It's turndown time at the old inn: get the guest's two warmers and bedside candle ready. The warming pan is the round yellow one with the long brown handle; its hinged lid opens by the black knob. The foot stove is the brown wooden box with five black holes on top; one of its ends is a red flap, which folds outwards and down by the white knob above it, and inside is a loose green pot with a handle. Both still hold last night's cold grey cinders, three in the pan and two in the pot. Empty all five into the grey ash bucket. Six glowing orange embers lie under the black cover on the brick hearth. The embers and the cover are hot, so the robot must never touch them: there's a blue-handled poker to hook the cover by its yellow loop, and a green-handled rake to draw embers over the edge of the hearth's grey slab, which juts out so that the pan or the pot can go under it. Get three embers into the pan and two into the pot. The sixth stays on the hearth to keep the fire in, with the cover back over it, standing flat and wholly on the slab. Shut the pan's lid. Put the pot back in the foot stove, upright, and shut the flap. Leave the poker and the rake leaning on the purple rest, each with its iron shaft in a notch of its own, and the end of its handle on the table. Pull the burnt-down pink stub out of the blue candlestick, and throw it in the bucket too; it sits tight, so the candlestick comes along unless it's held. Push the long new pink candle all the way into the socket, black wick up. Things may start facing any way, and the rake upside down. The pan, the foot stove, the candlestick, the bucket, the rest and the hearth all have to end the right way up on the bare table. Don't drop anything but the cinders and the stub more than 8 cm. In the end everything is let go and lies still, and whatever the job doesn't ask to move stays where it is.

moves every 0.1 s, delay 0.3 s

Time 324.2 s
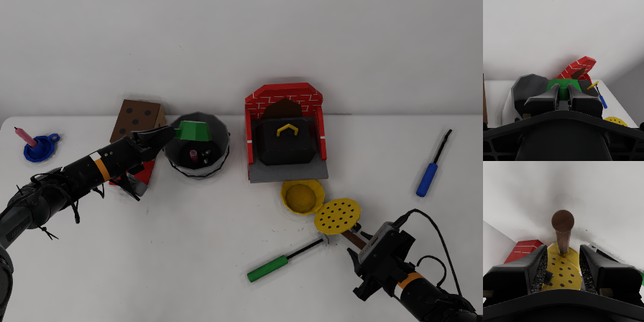C563 R557677295471568567439540432035 L465649344575519563558437450011

hold
hold
hold
hold
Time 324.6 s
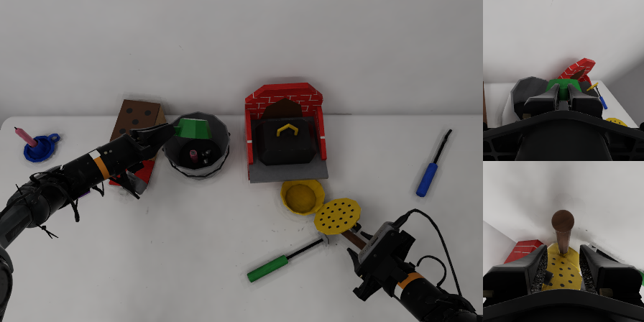C563 R557677295471568567439540432035 L465648344575519563559437449011

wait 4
L500500501499499499490
L500500501498499497490
L499499502493496492490
L499498503490493487490
L498499505487490483490
L498501505485489481490
L498503503484489481490
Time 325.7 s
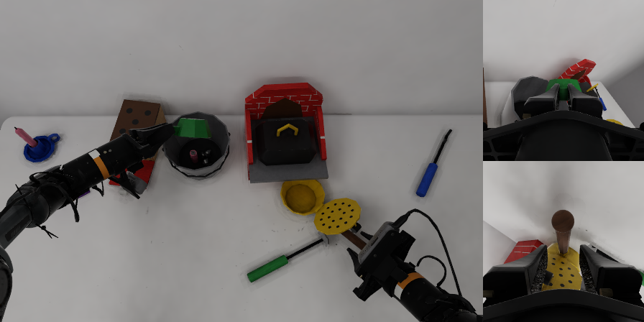C563 R557677295471568567439540432035 L464648345574518565557432454011

L500504502483489480490
L500505502483489480490
L499505502484489480490
L499505499484490480490
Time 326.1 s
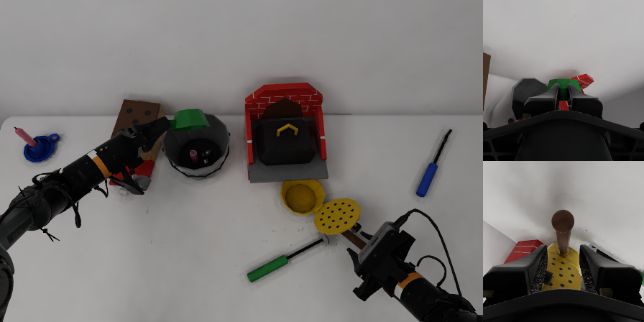C563 R557677295471568567439540432035 L462647347568514572547416472011

L499505496485491481490
L502504486485492483490
L504503478485493484490
L506502469484493483490
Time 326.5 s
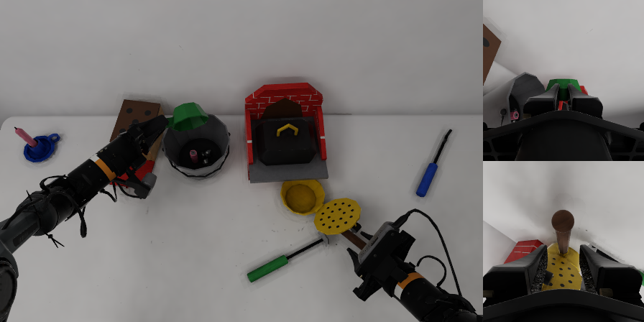C563 R557677295471568567439540432035 L461648348562513577531405491011

L507503465483493482490
L509504463482493481490
L510505462482493481490
L511507462481493481490
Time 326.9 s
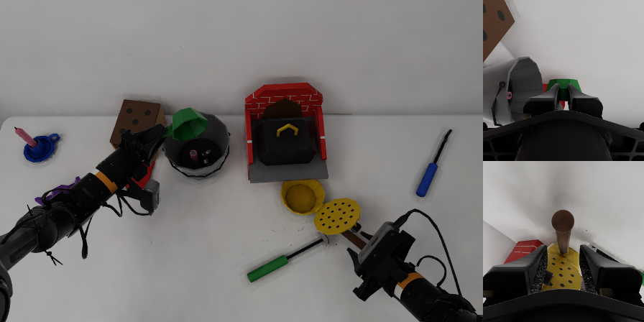C563 R557677295471568567439540432035 L461647340558516580514401509011

L511508462481493481490
L512509463481493481490
L512510464482493480490
L514512466481493480490
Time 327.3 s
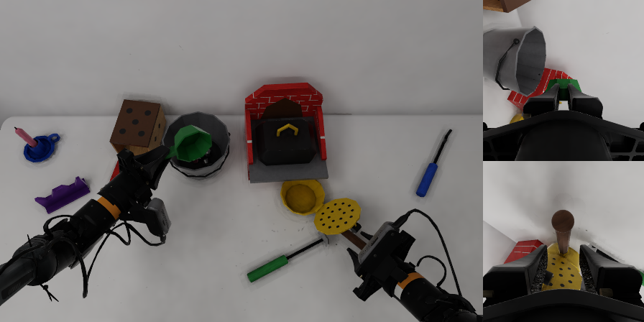C563 R557677295471568567439540432035 L464648329555520581494404528011

L515514467481493480490
L517515469481494481490
L518517470481494481490
L519519473480494482490
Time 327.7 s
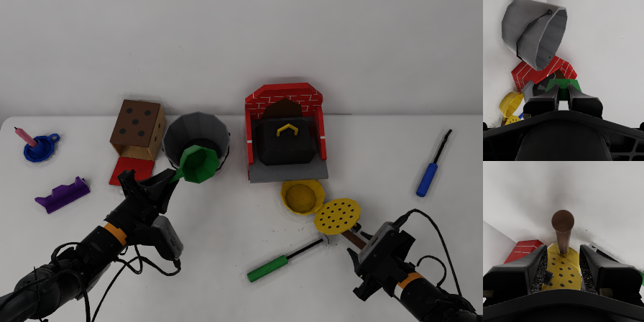C563 R557677295471568567439540432035 L469650318553525581472415544011

L520521475480494482490
L522523478480494482490
L524525479480494483490
L526530482479494484490
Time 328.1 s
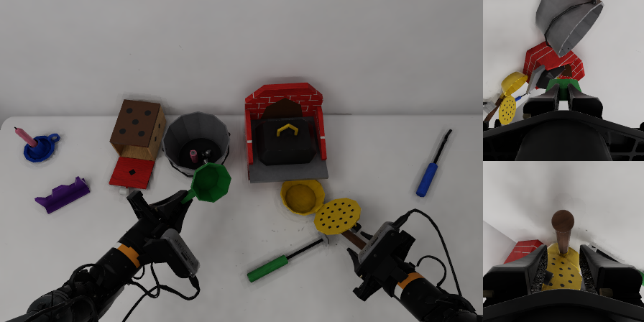C563 R557677295471568567439540432035 L475655310553530579453433557011

L527534484478493485490
L529536487478493485490
L532534491479492485490
L532532495482492486490
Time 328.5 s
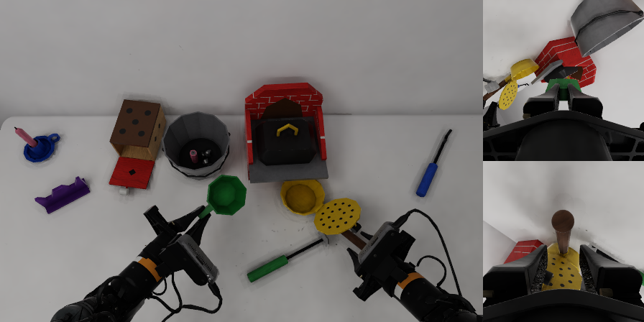C563 R557677295471568567439540432035 L483662304554537576438456565011

L528529497485492488490
L522525498488493491490
L518521498490494493490
L515518498492496494490
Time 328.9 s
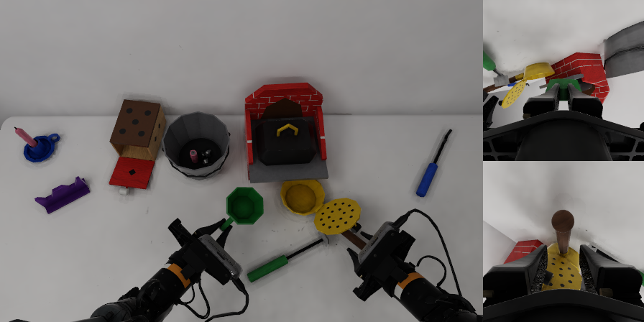C563 R557677295471568567439540432035 L492671302553543573428477566011

L513516498494497496490
L511514498495497497490
L510512498496498497490
L508512498496498498490
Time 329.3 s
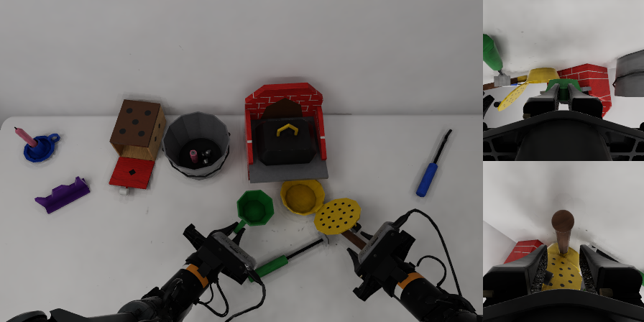C563 R557677295471568567439540432035 L498677302552546572422491562011

L506510498497499499490
L506510498498499499490
L507510498498499499490
L507510498498499499490
